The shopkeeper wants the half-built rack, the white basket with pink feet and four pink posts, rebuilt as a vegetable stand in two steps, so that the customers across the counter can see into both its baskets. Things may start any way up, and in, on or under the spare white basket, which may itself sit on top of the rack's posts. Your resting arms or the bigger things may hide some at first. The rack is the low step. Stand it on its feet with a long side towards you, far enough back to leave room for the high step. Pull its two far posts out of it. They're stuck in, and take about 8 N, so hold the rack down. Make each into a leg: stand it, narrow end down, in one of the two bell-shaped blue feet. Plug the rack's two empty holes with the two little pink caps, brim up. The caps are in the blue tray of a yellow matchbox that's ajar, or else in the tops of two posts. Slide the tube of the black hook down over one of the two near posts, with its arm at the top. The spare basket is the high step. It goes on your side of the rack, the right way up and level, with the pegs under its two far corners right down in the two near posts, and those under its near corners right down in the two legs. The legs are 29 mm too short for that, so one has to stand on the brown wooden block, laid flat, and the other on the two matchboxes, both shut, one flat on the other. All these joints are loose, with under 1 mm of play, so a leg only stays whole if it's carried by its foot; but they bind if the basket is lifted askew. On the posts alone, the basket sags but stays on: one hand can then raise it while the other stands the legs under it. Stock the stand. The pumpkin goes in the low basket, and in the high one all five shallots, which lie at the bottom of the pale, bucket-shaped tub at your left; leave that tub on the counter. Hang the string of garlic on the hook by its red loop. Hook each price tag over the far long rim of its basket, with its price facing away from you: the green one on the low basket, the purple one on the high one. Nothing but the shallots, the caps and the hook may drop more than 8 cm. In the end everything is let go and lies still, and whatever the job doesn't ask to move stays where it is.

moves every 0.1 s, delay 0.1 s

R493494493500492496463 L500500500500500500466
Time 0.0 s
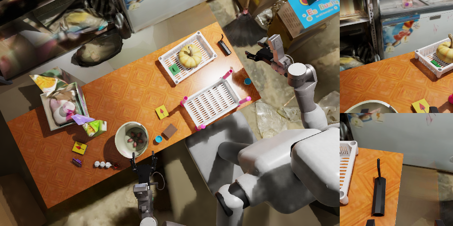C584 R599774357454559566582499558070e671765253 L473740233492526596600500509071e553740140

R487488486500484492464 L500500500500500500466
R480476480502474487476 L505514525494499494478e489490492
R475471474502467484494 L511527551489497488495e475493495
R476468475503465481500e561407610 L521533564487500485500
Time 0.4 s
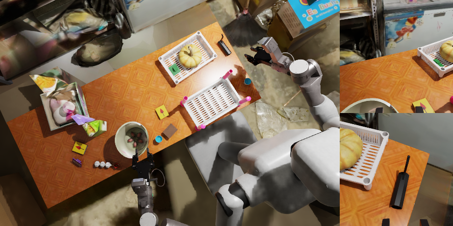C584 R592769349444566551562493578035e682758268 L472744239490532594599494513037e550740140

R477468472503462477500e537394607 L520530565488500485500
R482466476505462476500e508397589 L518529565488499486500
R481464477505462478500e485409571 L519527566488499486500
R477466470504460478500e468416560 L519526567489500486500
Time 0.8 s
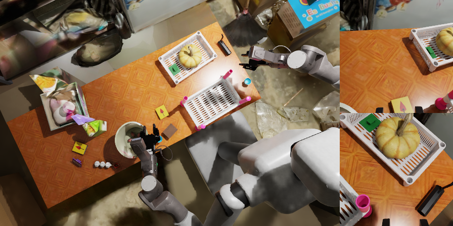C584 R581760336443579524517483597035e692729301 L478759264495553585595475521037e532745148

R474467465505457477500e454418553 L516525567490499487500e449519559
R475481452505459478500e448433542 L515525567489498486500e445502555
R478496443505463480500e444447532 L514534566485498485500e444494561
R486518447504480490500 L515538571484498484500e453497576
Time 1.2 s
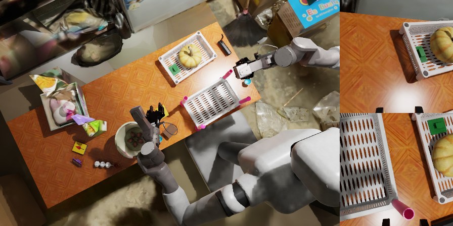C584 R572754318460592499461484591035e678707318 L485770288505564577587460528037e515752170

R495536450502492496500 L514538573483498484500e466499587
R501547445499496498500 L514534572485498485500e479496589
R502549444498498499500 L514529568487498486500
R505551444 L510522552490498489500
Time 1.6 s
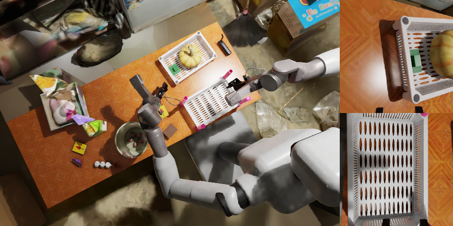C584 R568767298465594498450483585035e668709321 L490785315519577561575448542037e503751200

R506551447 L508515540493498492500e493482547
R506542454 L503507520496499496500e488483520
R505531463499498498500 L499502505
R502515482 L497501500
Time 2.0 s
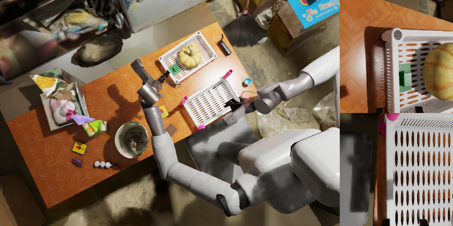C584 R569785281465594498450484585035e662714321 L494791328525580555569445548037e501746217

R503505491
R501500498 Le496497498
Le496497498
hold
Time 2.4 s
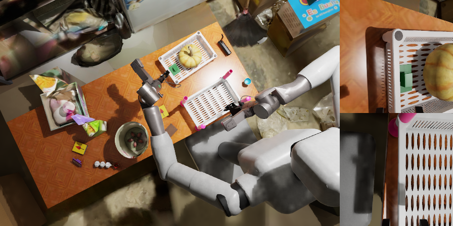C584 R570787277466594497449484585035e659716321 L493791328525580555569445548037e500745217

hold
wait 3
L502507505
L504514509
L509522514
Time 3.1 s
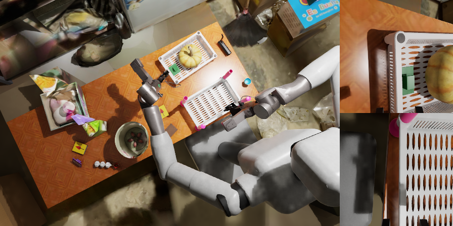C584 R570787277466594497449484585035e659716321 L493793329525580555569446548037e500745218

L510527517e499493513
L510525516e497491512
L504523511
L504516509
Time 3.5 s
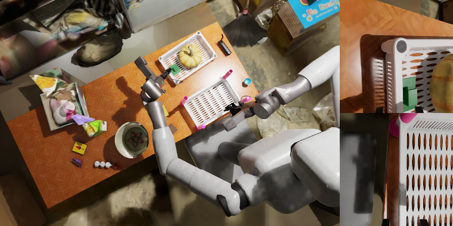C584 R570787277466594497449484585035e659716321 L496802335525580555569445548037e500743222

L505511506
L502505503500500500463
L502502501500500500463e494494500
L501500501500500500478e494494500
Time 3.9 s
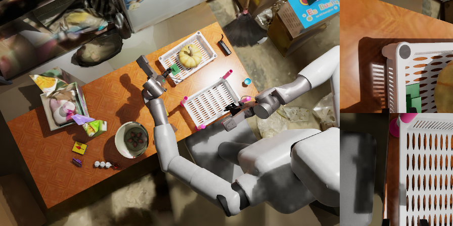C584 R570787277466594497449484585035e659716321 L498806337525580555568445548018e501743225

L499500499499500501487
L499500499500500501487
L500500500500500501487
hold
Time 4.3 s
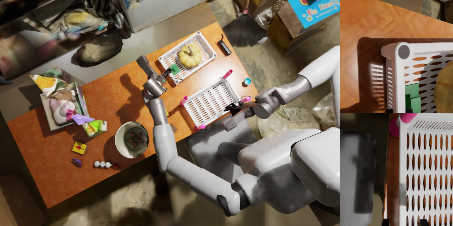C584 R570787277466594497449484585035e660716321 L498806337525580555569445548014e500742225

L494499498
L487499495
L475499489500498500490
L468499485500497500490
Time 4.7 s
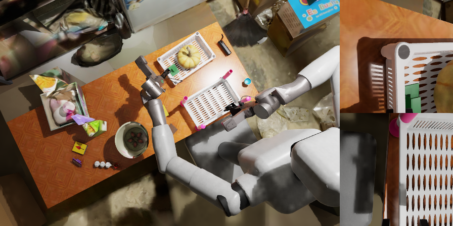C584 R570787277466594497449484585035e660716321 L495806336525580555569445548014e499741223

L464499482500496500490
L464499482500496500490
L464499481500496500490e486488486
L463499481500496500490e486487486
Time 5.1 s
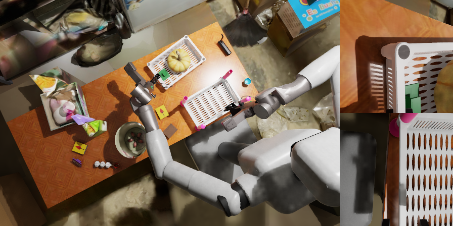C584 R570787277466594497449484585035e660716321 L482806329523580556566445551014e495739219

L463499478500494501490
L466499477500492501490
L471499473500487501490
L475499470500484501490
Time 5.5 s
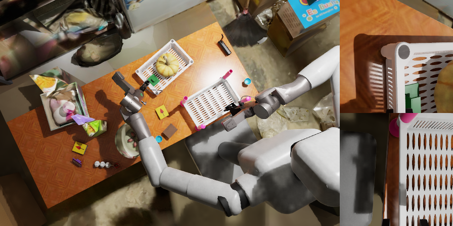C584 R570787277466594497449484585035e660716321 L468806320516580558560445558014e491736211

L483499466500481500490
L489499464500478500490
L497499466501477500490
L502500469501477500490
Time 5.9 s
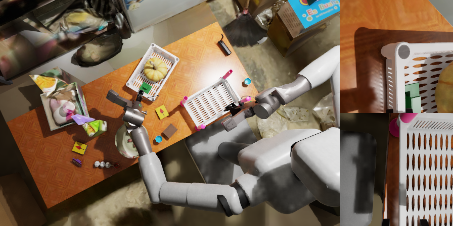C584 R570787277466594497449484585035e660716321 L460806306498580560540446574014e491738195

L509500474500477500490
L513499478500477500490
L520499484500477500490
L524500488500477499490
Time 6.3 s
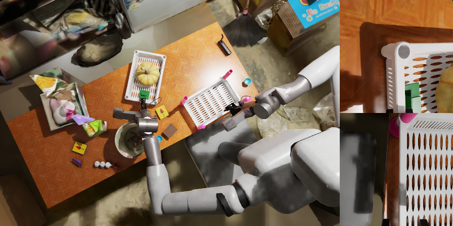C584 R570787277466594497449484585035e660716321 L462806296476580555511446583014e494741184

L529500493501477499490
L530500495501477499490e523526510
L522500500501488499519e515517508
L512500503501498498519
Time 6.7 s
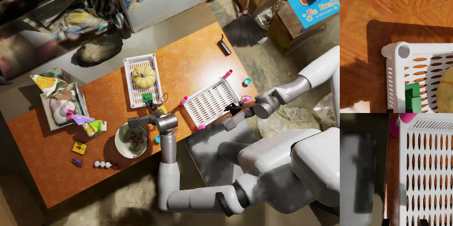C584 R570787277466594497449484585035e660716321 L471806292459580544484446583015e501748184

L502499500500500500516
hold
hold
hold
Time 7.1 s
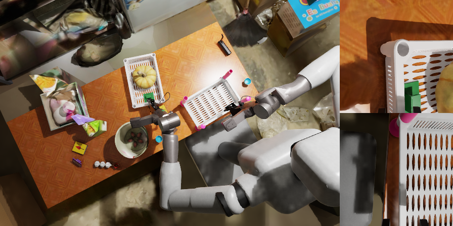C584 R570787277466594497449484585035e659717321 L472806292459580544483446582032e502749185

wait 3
R497508500
R494516500
R491525499e486497502
R489530498e482496502
R490527502
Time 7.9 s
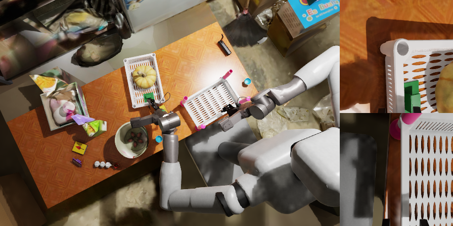C584 R567795277466594496449485585035e656717321 L472806292459580544483446582032e502749185

R491523501
R494517499
R496512498e489495501
R497506498499500500465e490489503
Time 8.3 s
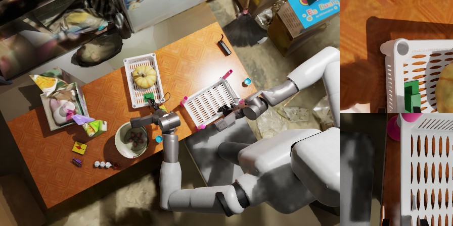C584 R565803277466594497449485585035e652718320 L472806292459580544483446582032e502749185

R497501502500499500465
R498499503501499501479
R498499501501500501489
R498499501500500500489
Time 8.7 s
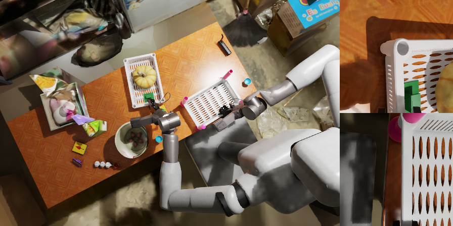C584 R564804277466594496449485585012e649716321 L472806292459580544483446582032e502749185

R499499500500500500489
R498499501
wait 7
R493499512 L504492496
R488499525 L508484492
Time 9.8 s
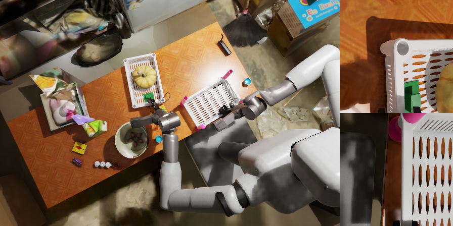C584 R564804277466594496449485585012e649715321 L473805292459580544483446582032e501749184

R485500534501502500490 L512478487498507504500
R485501534 L516477482496514508500
R485501533501502500490 L517487482493523512500
R486500533 L517498483490529515500
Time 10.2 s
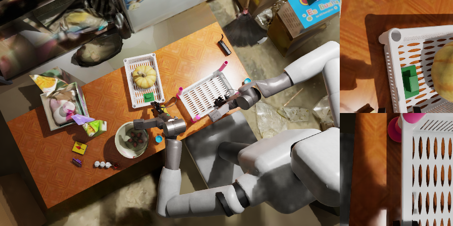C584 R558804289466594496450486585012e647710322 L478797287459579547499449586032e498743178

R486500533501502500490 L517503483489530517538
R486501533 L518503483489530517538
R486501533501502500490 L518504483489530516525
R486501533 L517503483489530516507
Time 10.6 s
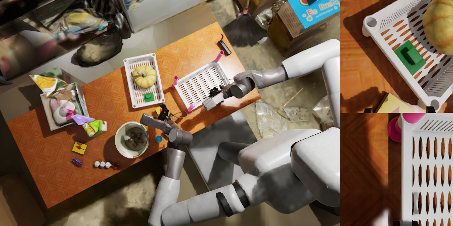C584 R552804301466594497452485586012e644707323 L485797281462576552547467582066e492732171

R486501533500502500490 L517503482489529516500
R486500533 L518503482489529516500
R486501533501502500490 L515504486491523512500
R486501533 L511503489493517508500
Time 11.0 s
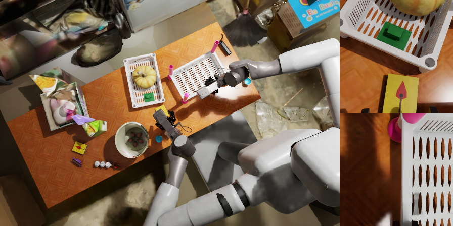C584 R546804314466594497453486587012e640705322 L492798275467576556582493557070e489721168

R492501520501501499519 L505501494497509504500
R498501508501501499519e500505499 L501501497499503501500
R501501500500500500515e503506500
R502502499
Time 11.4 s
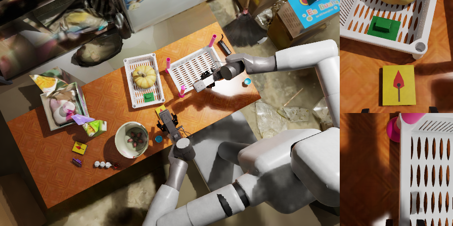C584 R542804320466594499454484587028e637705322 L494799273470576557588500548070e487717167

R503502500
R502502499
R502502499
R502502499
R502502499
R502502499
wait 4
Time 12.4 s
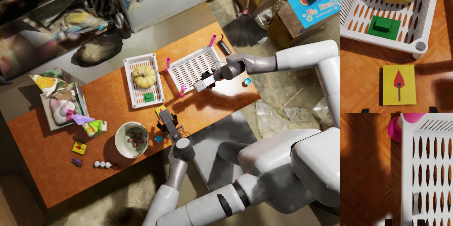C584 R543804320466594498454485588029e638705322 L494799272470577557588500548070e488718167

L498507505
L496513510
L493520516
L491525519
L491524518
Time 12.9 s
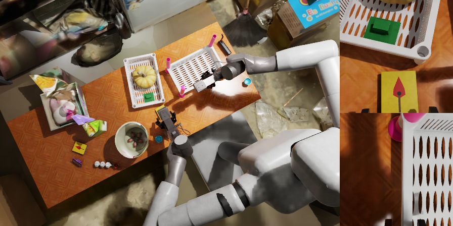C584 R543804320466594498454485588029e638705322 L492805277470577557588500547070e489724169

L493520515
L495514511
L496510508
L498504505500500500460
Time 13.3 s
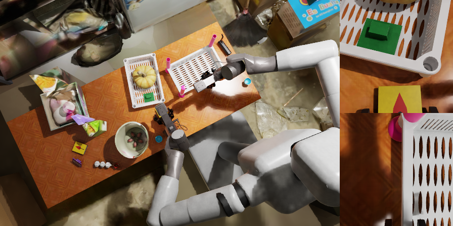C584 R543804320466594498454485588029e638705322 L489813282470577556588500547070e492731173

L500501502500500500460
L501500501500500500460
L500500501500500500460
L500500501500500500460
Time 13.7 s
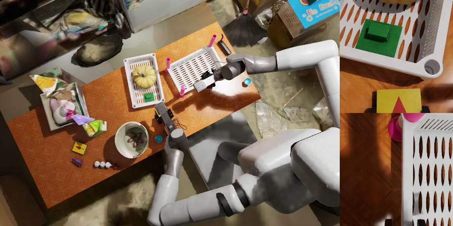C584 R543804320466594498454485588029e638705322 L489813282470577556588500547052e492732174

L500500501501500500460
L501500501
hold
hold
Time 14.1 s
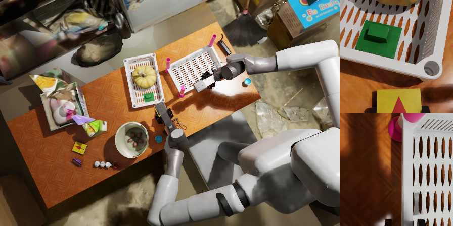C584 R543804320466594498454485588029e638705322 L489813283470576557588500547052e492732173

hold
R502489500 L505483499500503500490
R505479500 L509466498500507500490
R516468496 L526458497501521501490
R527463490 L545460495501534501490
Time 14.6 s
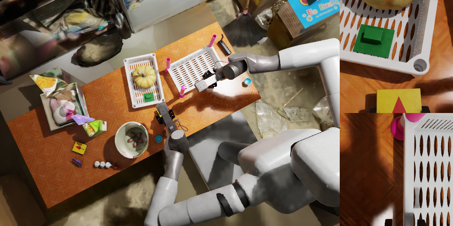C584 R546799319466594498454486588029e642703322 L493806282476577559592499538052e489726172

R540470483506496506527 L557477488499538501490
R548477480512491513527 L563491486499538501490
R551489477519484520516e585505488 L563506485499537500490
R545494480526480526500e585510477 L560515487500537500490
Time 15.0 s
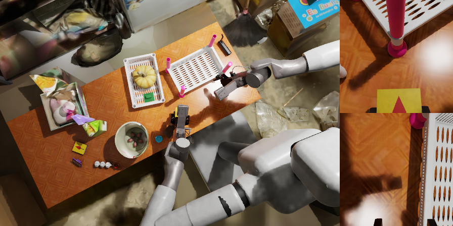C584 R561788314453588508449466579054e664698322 L517798278510577564599501484052e486713168

R547501476526480527500 L543530490499529500490e507528502
R548504477525480526500 L529540495499521499490e510537505
R553505483526480527500e564512455 L513532498499510499490
R560506488527479528500e553514457 L503520500
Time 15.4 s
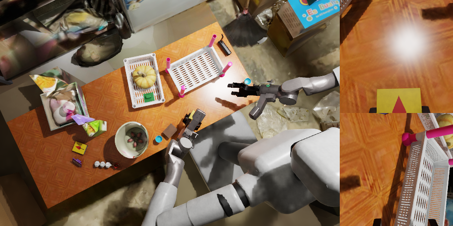C584 R576785307418554518455419539055e693701311 L533810274533577554585501447052e488720169

R573510504524483523500e543507460 L499507502501500500514
R581514516519486516500e530502469 L500501501501500499513
R573513535512495506500 L500499501500500500511
R561508544508499501500
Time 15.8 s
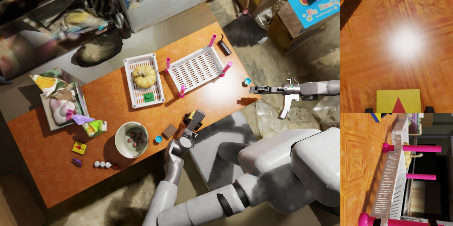C584 R602785309402521507479402503055e707704298 L533813274534577554584500446063e489723170

R544512537523498500500
R530518530539496501500 L501498502
R513523510543493501500e486526511 L501498502
R502526500545493501500e485531508
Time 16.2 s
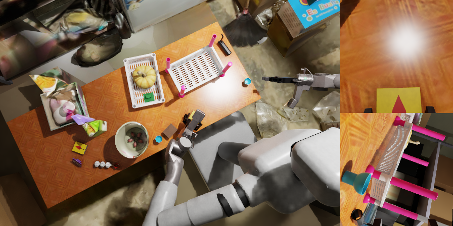C584 R618789322402514510483409462055e707707298 L533813274534577554584500446063e489723170

R497525497544495502500
R496526495544495501500
R494524497544496500500
R492523498545497500500
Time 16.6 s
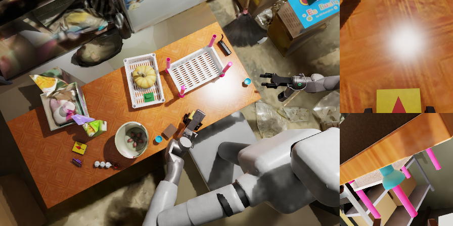C584 R618798322401505510489454412055e701719300 L533813274534577554584500446063e489723170

R493518498535497501500e503536475
R497513501526500502500
R502509503514502501500e510523471
R504505503505503500500e505510485
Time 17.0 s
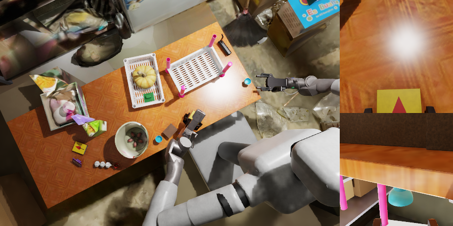C584 R615804321400500506494497400055e700730295 L533813274534577554584500446063e489723170

R502503501
hold
hold
hold
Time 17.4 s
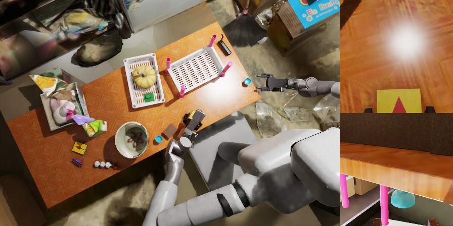C584 R615805322400500508492499400055e700733291 L533813274534577554584500446063e488722170

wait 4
R487502501 L497492494
R474505501 L493484489
R469502502 L481474481
R471500503 L472468476
R478498503e496511493 L456474471497503503500
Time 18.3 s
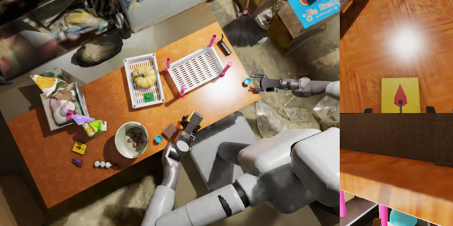C584 R607807322400501508492499400055e698736292 L529805270535576555585500447063e486711167

R483497502e499510491 L446482467495507504500
R493499501500501501460 L436490467493509507507
R498500499500500501460 L433496468491510509507
R500500499500500500460 L446499476493508507500
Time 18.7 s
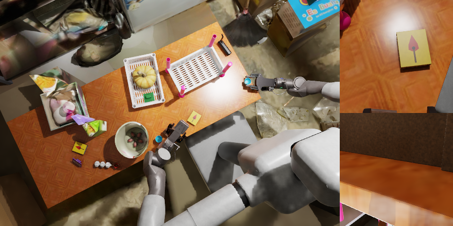C584 R601807323400500508492500400039e697738290 L509798257536582544578499437068e485689166

R500500500500500500465 L458500483495506505500e500488505
R501500500500500500465 L478500490497503503500e499492504
R501500500500500500465e502502495 L491502494
Re502502495 L499502497
